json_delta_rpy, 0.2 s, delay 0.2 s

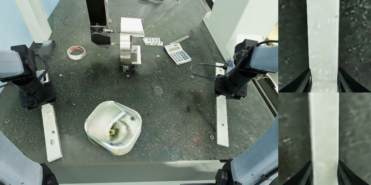R 342 -336 42, 27 -9 -96, -32 -95 0, 38. L 314 332 26, 22 10 -97, 39 -92 -1, 40. Camera -66 21 553, 63 -5 -77, -3 -100 4

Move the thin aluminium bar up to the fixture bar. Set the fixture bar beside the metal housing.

{"right": {"position": {"x": -2.1, "y": 26.6, "z": -2.1}, "rotation": {"roll": -0.1, "pitch": 0.2, "yaw": 2.5}, "grip": 0.00}, "left": {"position": {"x": -0.4, "y": -1.2, "z": -2.4}, "rotation": {"roll": -0.5, "pitch": 0.5, "yaw": -5.3}, "grip": 0.00}}
